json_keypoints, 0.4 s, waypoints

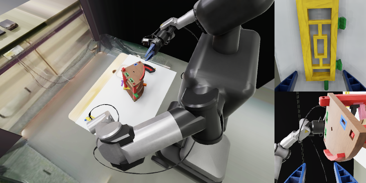R 352 -163 283, 14 97 -17, -4 -17 -98, 40. L 343 344 16, -4 -3 -100, 5 -100 3, 65. Camera 104 436 910, 24 -45 -86, -88 -47 0
{"right": {"points": [334.6, -279.8, 303.6, 352.6, -157.7, 312.2, 350.5, -168.0, 253.2]}, "left": {"points": [347.1, 346.8, 136.1, 344.8, 301.0, 17.3, 341.0, 386.0, 15.1]}}

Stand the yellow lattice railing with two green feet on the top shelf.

{"right": {"points": [334.6, -280.0, 303.6, 352.6, -157.9, 312.2, 350.5, -168.2, 253.2]}, "left": {"points": [348.2, 346.4, 135.5, 344.3, 333.1, 15.9, 343.5, 353.1, 15.4]}}
